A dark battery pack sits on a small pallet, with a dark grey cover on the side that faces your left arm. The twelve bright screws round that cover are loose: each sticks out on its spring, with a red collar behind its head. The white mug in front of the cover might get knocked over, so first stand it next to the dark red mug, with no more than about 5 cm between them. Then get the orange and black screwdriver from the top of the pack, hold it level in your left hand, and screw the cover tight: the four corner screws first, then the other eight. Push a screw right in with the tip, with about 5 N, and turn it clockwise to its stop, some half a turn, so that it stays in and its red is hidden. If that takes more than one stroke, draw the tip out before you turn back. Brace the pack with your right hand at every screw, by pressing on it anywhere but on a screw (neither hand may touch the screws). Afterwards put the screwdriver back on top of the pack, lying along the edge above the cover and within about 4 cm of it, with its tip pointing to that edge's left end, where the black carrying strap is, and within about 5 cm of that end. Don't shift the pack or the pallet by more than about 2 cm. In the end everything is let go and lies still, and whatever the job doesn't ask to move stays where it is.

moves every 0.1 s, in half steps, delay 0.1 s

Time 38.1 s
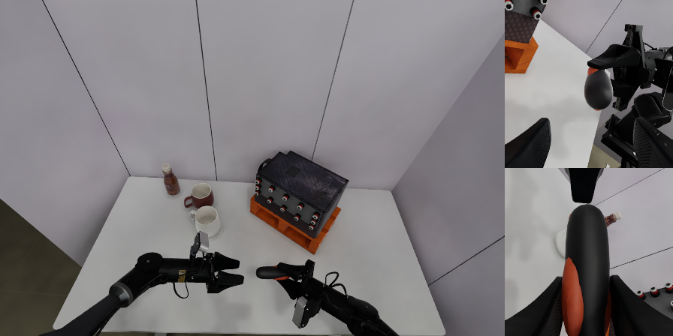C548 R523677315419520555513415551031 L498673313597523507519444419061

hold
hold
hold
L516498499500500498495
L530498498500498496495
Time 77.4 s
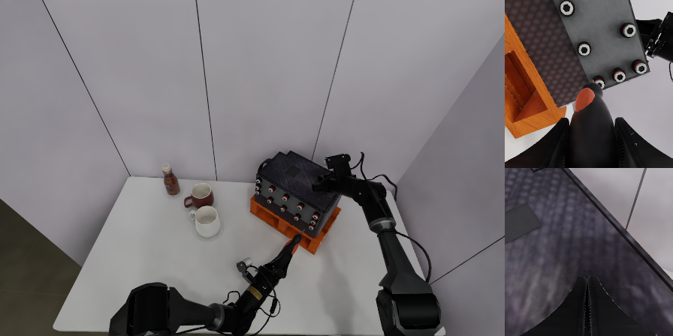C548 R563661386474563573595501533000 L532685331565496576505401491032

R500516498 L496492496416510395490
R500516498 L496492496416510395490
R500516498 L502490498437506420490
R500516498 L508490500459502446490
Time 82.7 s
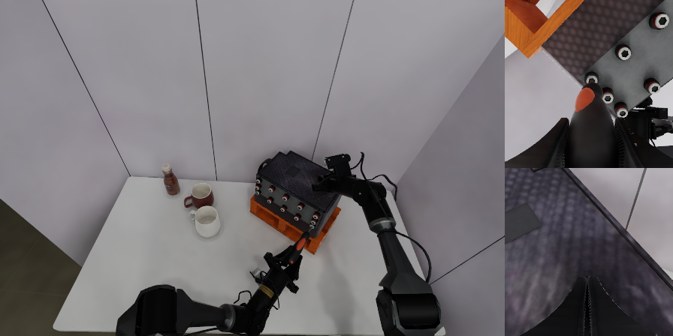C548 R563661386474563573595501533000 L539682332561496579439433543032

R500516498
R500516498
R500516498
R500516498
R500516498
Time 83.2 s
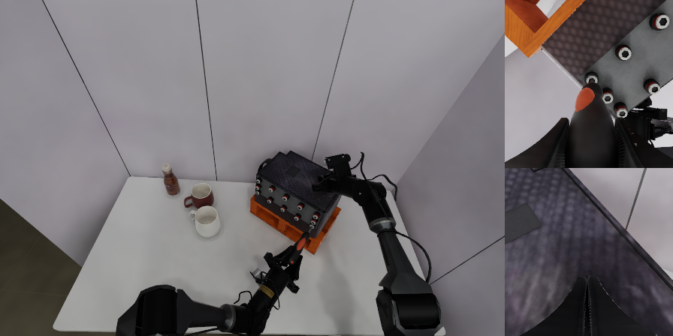C548 R563661386474563573595501533000 L539682332561496579439434544032

R500516498
R500518498 L500498502528498538490
R500516498 L500498502557496577490
R500516498 L500498502579496607490
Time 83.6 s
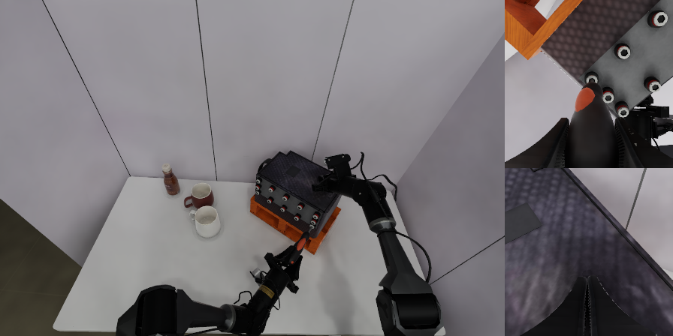C548 R563661386474563573595501533000 L539682332561497579456415530032

R500516498 L502498502585496619490
R500516498 L502498500586496623490
R500516498 L502498500586498623490
R500516498 L502498500586498623490
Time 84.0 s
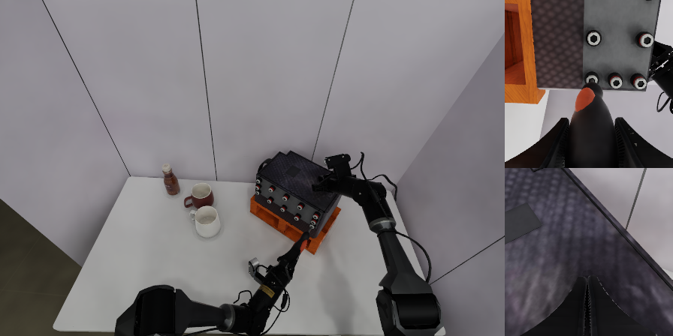C548 R563661386474563573595501533000 L539682332561499579512401490032

R500516498 L502498500586498623490
R500516498 L502500500586498623490
R500516498 L502500500586496623490
R500516498 L500500502586496623490
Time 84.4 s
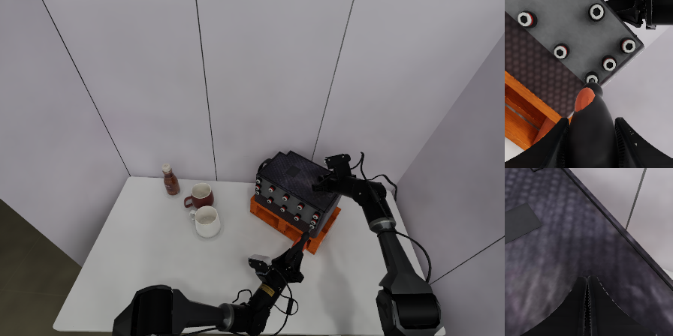C548 R563661386474563573595501533000 L539682332560502580568445450032

R500516498 L500498502586496623490
R500516498 L500500502586496623490
R500516498 L500500502586496623490
R500516498 L500500502585494621490
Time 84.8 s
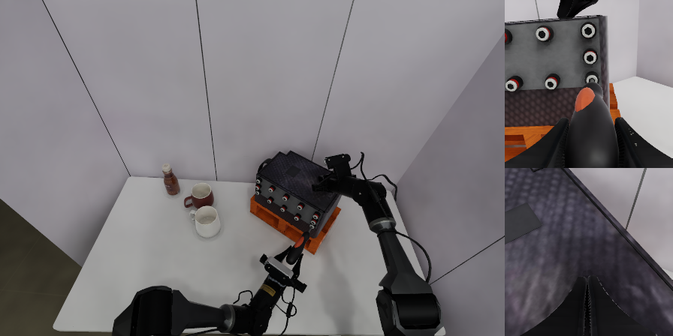C548 R563661386474563573595501533000 L539682332558504581578526443032

R500518498 L500500502585494621490
R500516498 L500500502585494621490
R500516498 L498500504585494621490
R500516498 L498502504559496583490
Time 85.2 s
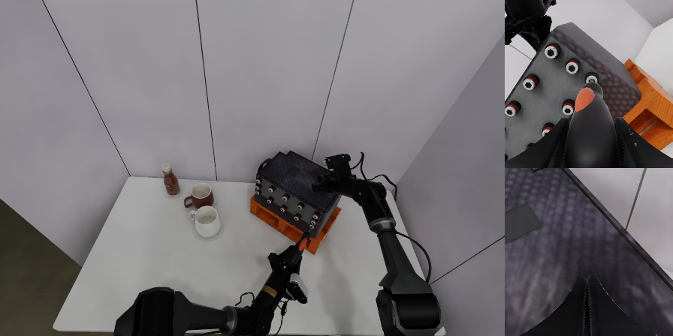C548 R563661386474563573595501533000 L539681332555503583537589473032

R500516498 L498502504531498544490
R500516498 L487502487511498513490
R500516498 L474504469
R500516498 L470490476497506488490
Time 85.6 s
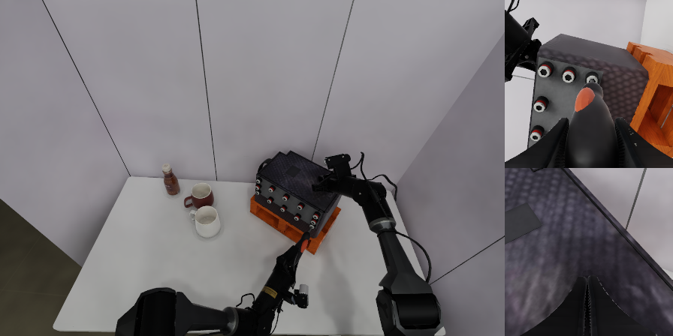C548 R563661386474563573595501533000 L539682330555501583519597486032

R500516498 L471474486490512473490
R500516498 L462430506488516459490
R500516498 L455394517485520455490
R500516498 L463420516462518434490
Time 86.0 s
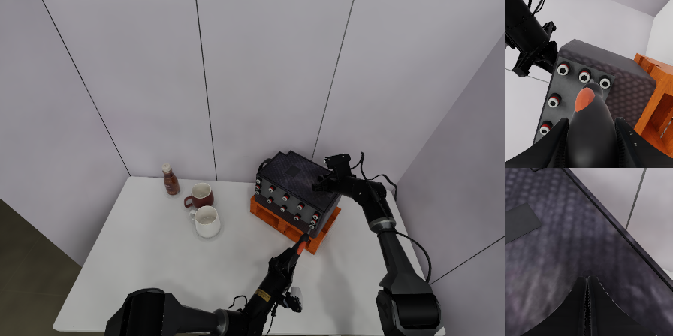C548 R563661386474563573595501533000 L534672329561495579535591479032

R500518498494500498500 L478460507439516416490
R500518498 L492500498420516403490
R500516498 L496514496414518399490
R500516498 L496512496412516397490
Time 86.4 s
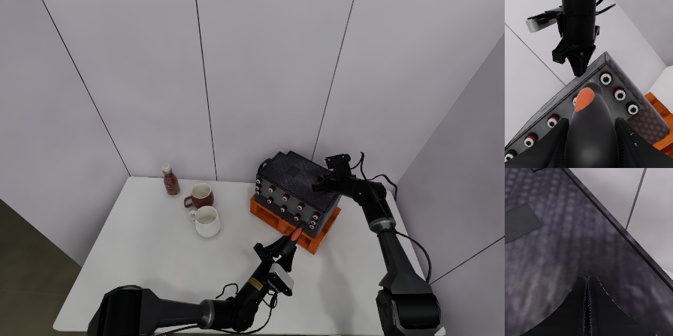C548 R563661386474563573595501533000 L532666331562492578573541446032

R500516498 L496512496412516397490
R500516498 L496512496414516397490
R500516498 L496510496412516395490
R502516498 L496510496412516395490
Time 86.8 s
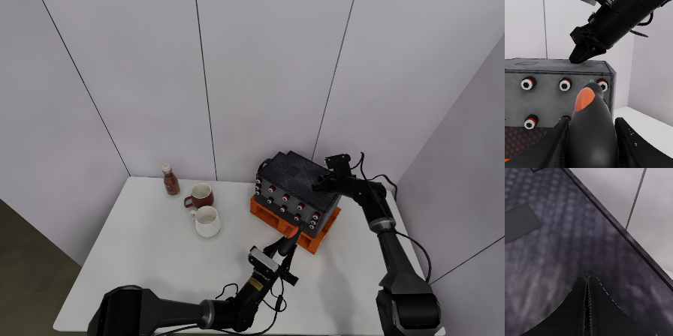C548 R563661386474563573595501533000 L532666331562492578575476438032

R502516498 L496510496412516395490
R500516498 L496510496414516395490
R500516498 L496510496414516395490
R500516498 L496508496414516397490
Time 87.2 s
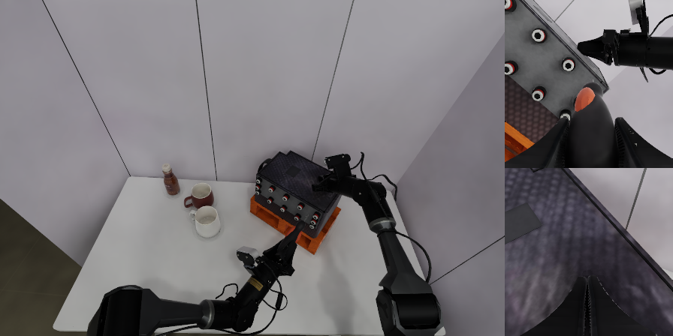C548 R563661386474563573595501533000 L531666331562492578536415462032

R500518498 L496508496414514397490
R500518498494498498500 L496508494414516397490
R502516498 L496508494414516397490
R500516498 L496508496414516395490
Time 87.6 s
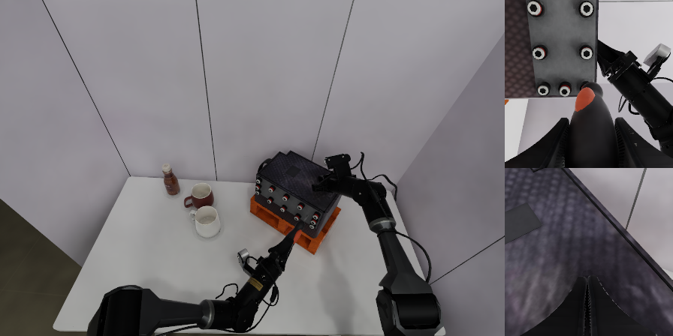C548 R563661386474563573595501533000 L531666332562492578472405514032

R500518498 L496506496414514397490
R500516498 L504506496433510422490
R500516498 L510504497455508451490
R500516498 L514502497472504472490
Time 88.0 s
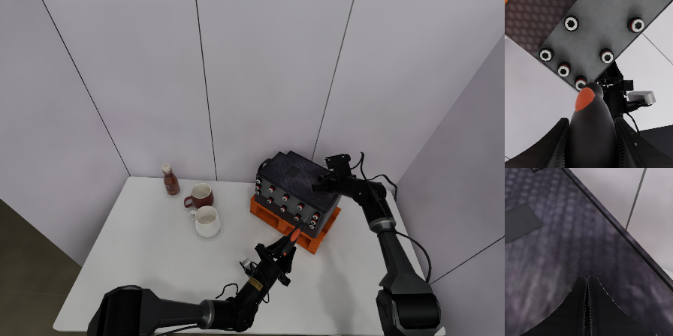C548 R563661386474563573595501533000 L532666331562492578439433542032

R500516498 L516506497479504481490
R500516498 L518510497483502487490
R500516498 L518512497483502489490
R500518498 L516512497488502493490
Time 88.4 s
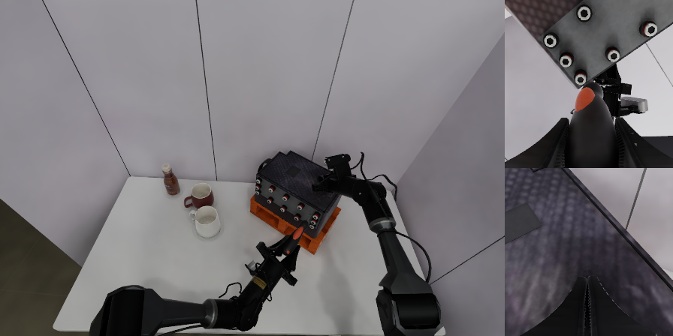C548 R563661386474563573595501533000 L535665332562493578432444548032

R500516498 L510512495490502497490
R500516498 L506512496494502500490
R500516498 L504512496
R500516498 L502510496
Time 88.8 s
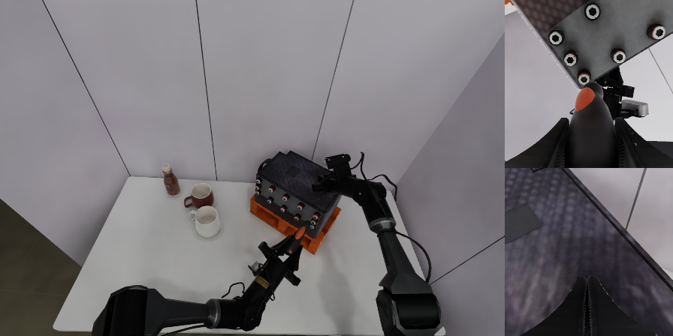C548 R563661386474563573595501533000 L536665332562493579431446549032

R500516498 L502510496
R500516498 L502510496
R500516498 L502510496
R500516498 L500508496
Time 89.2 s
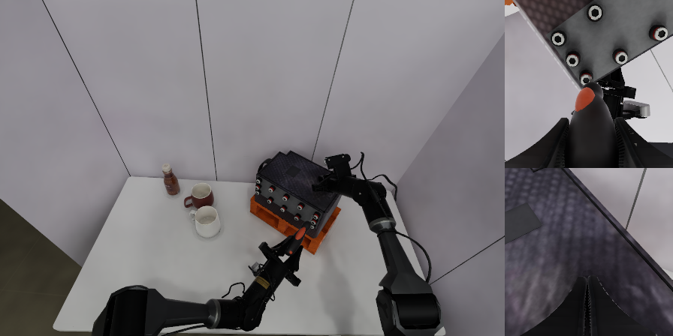C548 R563661386474563573595501533000 L536666331562494578432447550032

R500516498 L500506498
R500516498 L500506498
R500516498 L498504500
R500516498 L498504500
R500516498 L498504500
R500516498
R500516498
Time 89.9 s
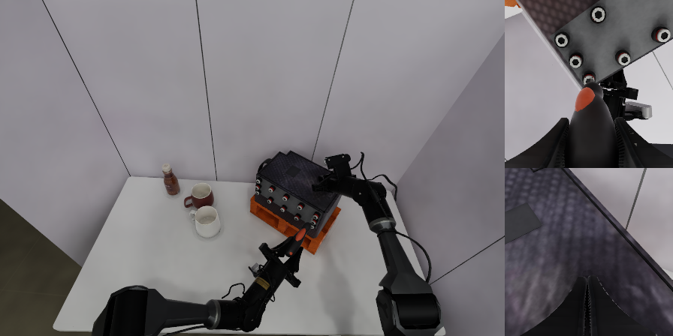C548 R563661386474563573595501533000 L536667331562495578432447551032

R500516498
R500516498
R500516498 L504498500498500498490
R500516498 L508498500
R500516498 L510498499496500496490
R500516498 L514496501
R500516498 L512492501
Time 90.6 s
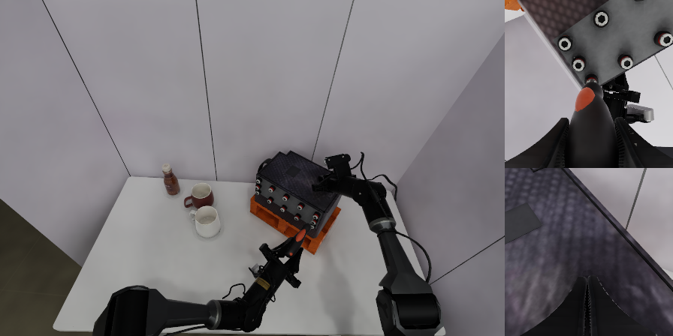C548 R563661386474563573595501533000 L537668331562496578432448551032

R500516498 L508490500
R500516498 L506490500
R500516498 L506490500
R500516498 L506490500
R500516498 L506492500
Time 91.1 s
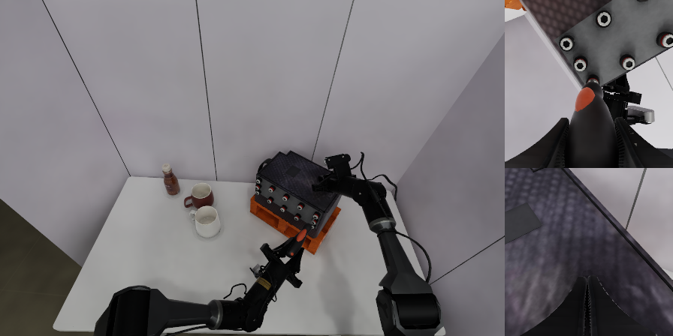C548 R563661386474563573595501533000 L537667331562497578432448552032

R500516498 L504492500
R500516498 L502494500
R500516498 L502496500
R500516498 L500496500
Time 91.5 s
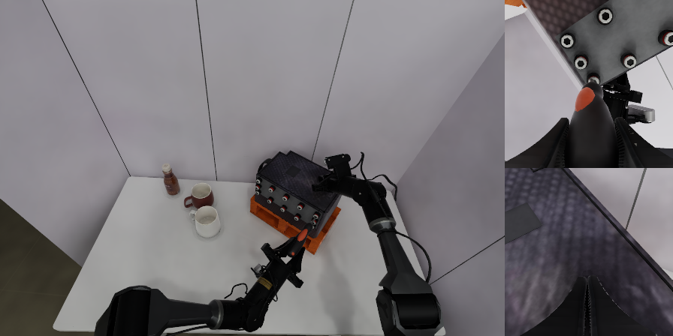C548 R563661386474563573595501533000 L538667331562496578432449552032

R500518498
R500516498
R500516498
R500516498 L500496502
R500518498 L500496502500498498490
R500516498 L500494502
R500516498 L500494502
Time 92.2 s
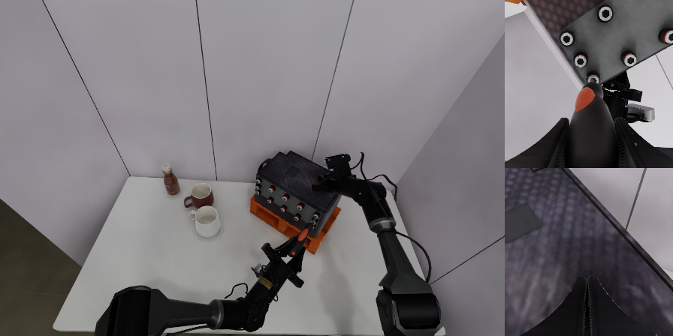C548 R563661386474563573595501533000 L538666331562496578431449552032

R500516498 L500496502500498498490
R500516498 L498496502
R500516498 L498494502498498498490
R500516498 L498494502
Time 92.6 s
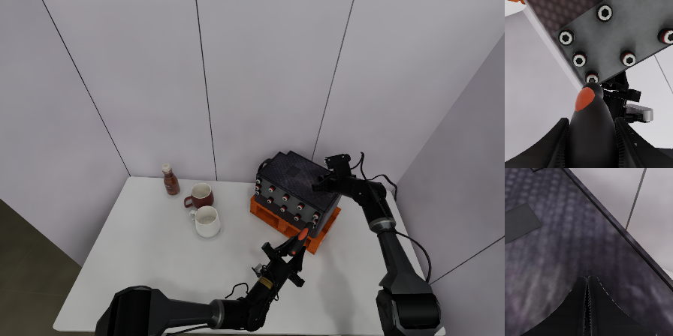C548 R563661386474563573595501533000 L538666331562496579431450552032

R500516498 L500494504498498496490
R500516498 L502498504
R500516498 L504498506
R500518498 L504498506498498498490
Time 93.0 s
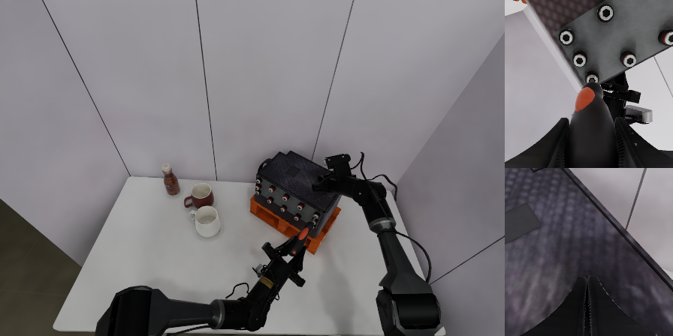C548 R563661386474563573595501533000 L538666332561496579430451552032

R500516498 L502498504
R500516498
R500516498
R500516498
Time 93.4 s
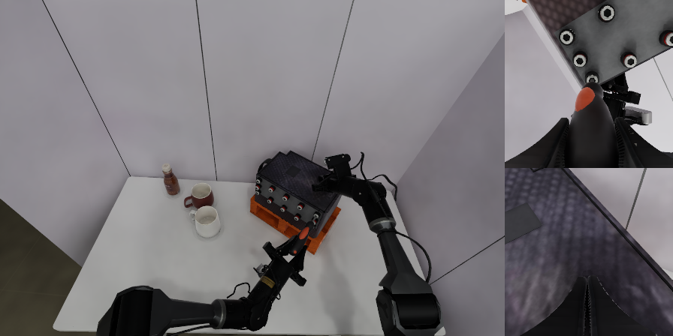C548 R563661386474563573595501533000 L539666332561497579430450551032

R500516498
R500516498
R500516498
R500516498
R500516498 L500500502528498538490
R500516498 L500500504557498577490
R500516498 L502500502579496607490
R500516498 L504500500585498619490
R500516498 L502498500586498623490
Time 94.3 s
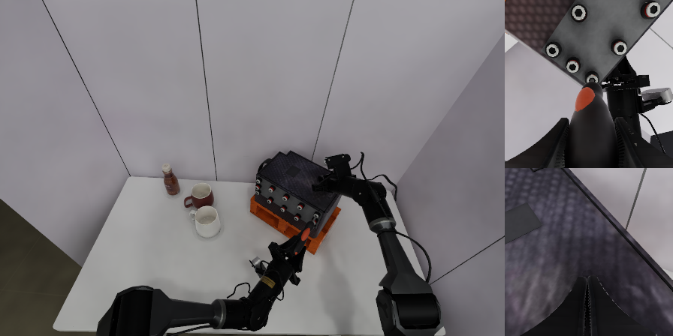C548 R563661386474563573595501533000 L539666332561498579470407521032

R500516498 L502498500586500623490
R500516498 L502500500586500623490
R500518498 L502500500586500623490
R500516498 L502500500586500623490
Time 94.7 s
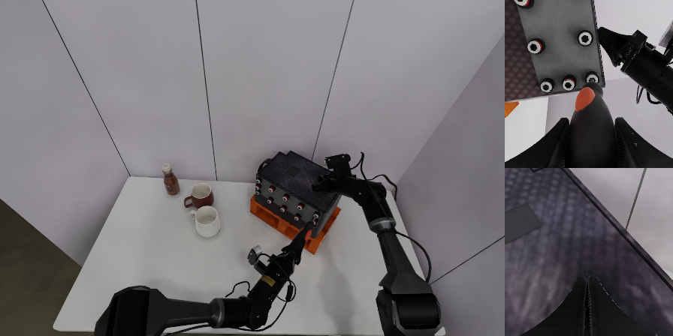C548 R563661386474563573595501533000 L539666332561502579536410474032

R500516498 L502500500586500623490
R500516498 L502500500586498623490
R500516498 L502500500586498623490
R500516498 L502500500586498623490
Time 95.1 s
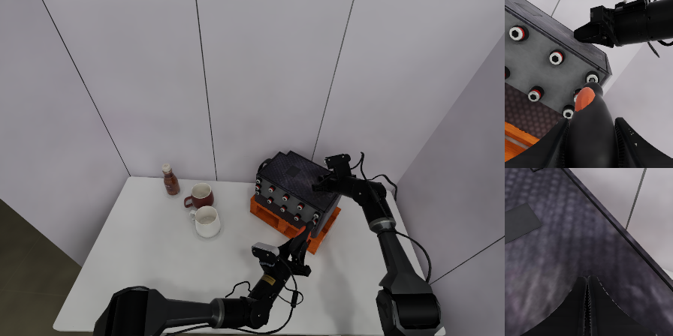C548 R563661386474563573595501533000 L539666332560505580576463446032

R500516498 L500502502586498623490
R500516498 L500502502588498623490
R500516498 L500502504587496621490
R500516498 L500502504587496621490
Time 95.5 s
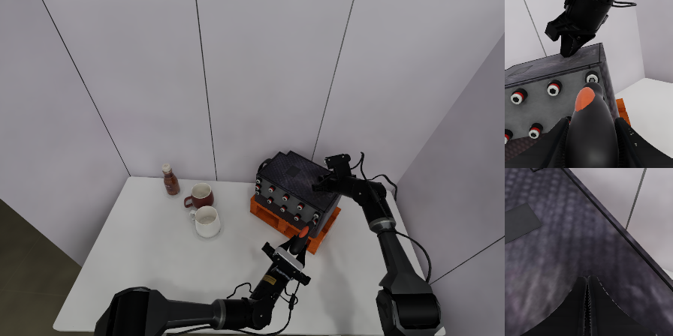C548 R563661386474563573595501533000 L539665332557505582572544447032

R500518498 L500502504587496621490
R500516498 L500502502559498583490
R500516498 L500502502531498544490
R500516498 L489504485511500515490
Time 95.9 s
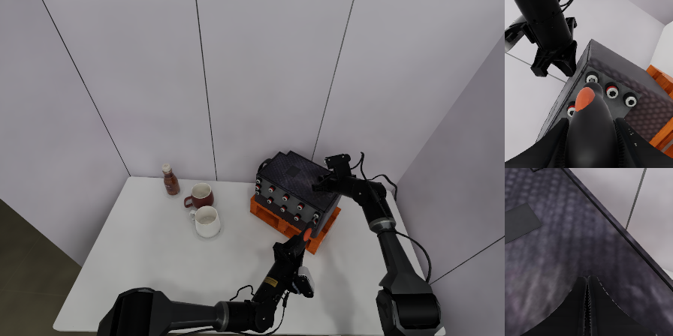C548 R563661386474563573595501533000 L539665332555504583536589472032

R500516498 L476504467
R500518498 L472504476495504486490
R500516498 L473502486488508471490
R500516498 L457504515484512461490
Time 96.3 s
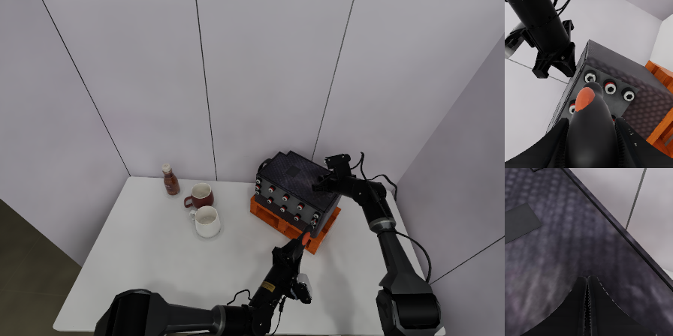C548 R563661386474563573595501533000 L536666328558502582542585469032

R500516498 L440504532484514459490
R500516498 L442506534486510469490
R500516498 L450506527486510473490
R500516498 L457508523489510477490
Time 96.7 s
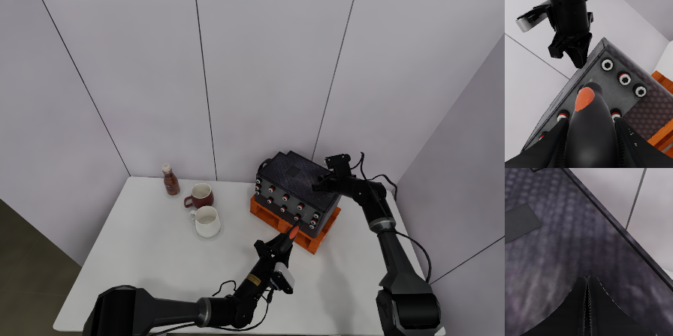C548 R563661386474563573595501533000 L528666335561496579555574462032

R500516498 L459510518489512479490
R500516498 L463510516491510483490
R500516498 L469508512491508485490
R500516498 L478508505493504490490
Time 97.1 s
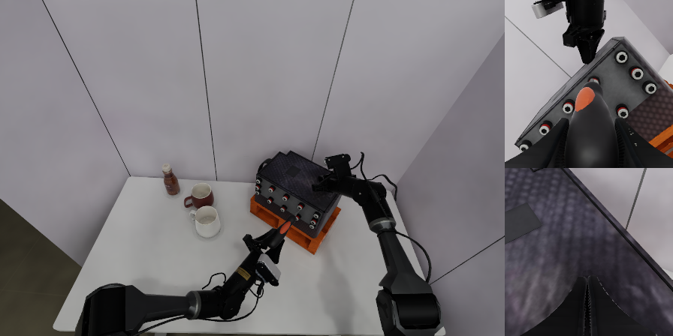C548 R563661386474563573595501533000 L523666338564493577560567456032

R500516498 L486508501468506462490
R500516498 L490508499442510433490
R500516498 L492506498422512410490
R500516498 L492508496416514401490
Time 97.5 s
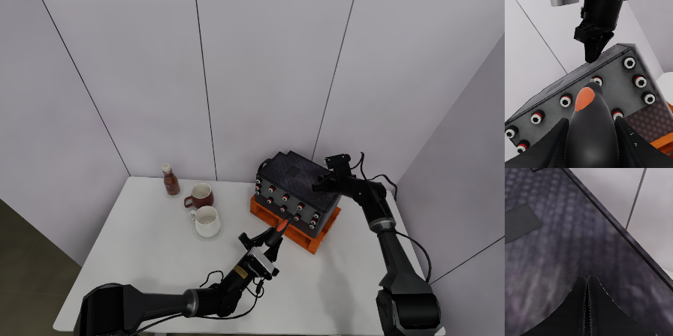C548 R563661386474563573595501533000 L523666338564493576575528440032

R500516498 L492508496414512399490
R500516498 L492508496414512399490
R500516498 L490508499414512399490
R500518498 L490506501414512399490
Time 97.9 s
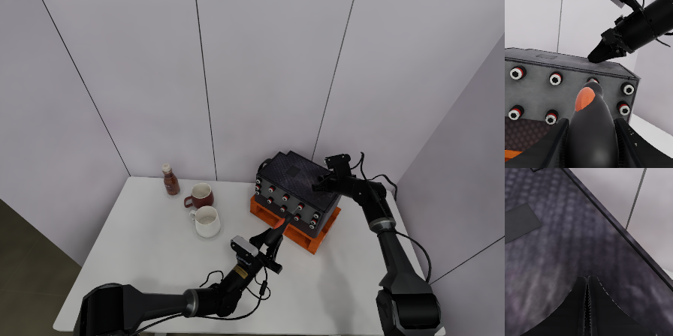C548 R563661386474563573595501533000 L522666338564493576567456440032

R500516498 L490508499414512399490
R500516498 L490508499414512399490
R500516498 L490506499414512399490
R500516498 L490506499414512399490
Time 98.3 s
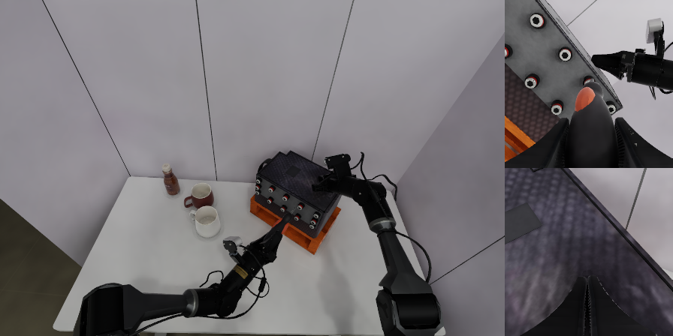C548 R563661386474563573595501533000 L522666338564493576523407472032

R500516498 L492506498414512399490
R500516498 L492506498414512399490
R500516498 L492506498414512399490
R500516498 L490506499414512399490
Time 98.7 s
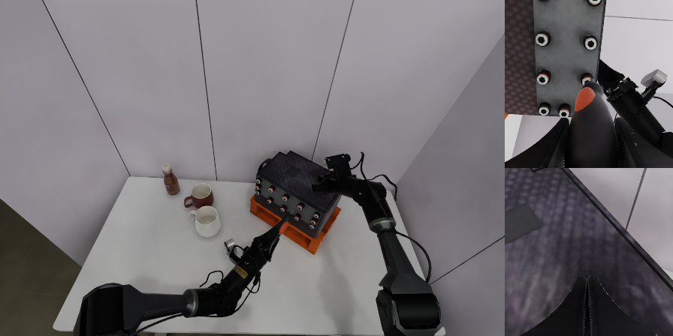C548 R563661386474563573595501533000 L522666338564493576474404513032

R500516498 L496504500433508424490
R500516498 L502502502455504451490
R500516498 L508502504470502470490
R500516498 L506502504481500481490
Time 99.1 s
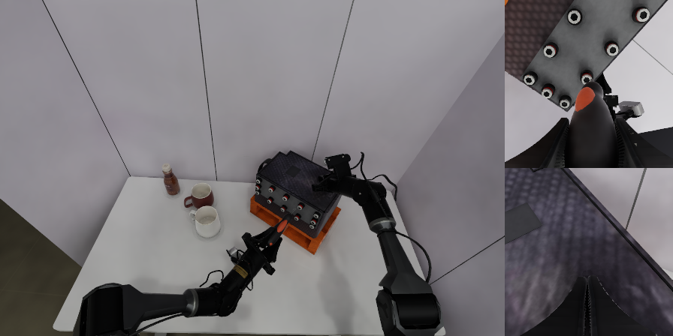C548 R563661386474563573595501533000 L523665339564493577444427540032

R500516498 L510508501483500485490
R500516498 L514510501483500487490
R500518498 L512510499485500491490
R500516498 L506510498490500497490
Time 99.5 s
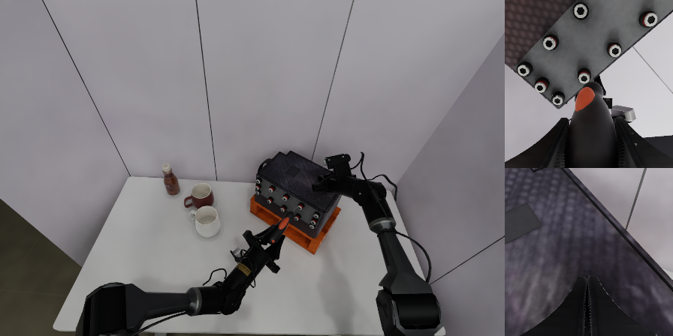C548 R563661386474563573595501533000 L525665340563494578438435544032

R500516498 L502512496
R500516498 L500512496
R500516498 L500512496
R500516498 L500510496
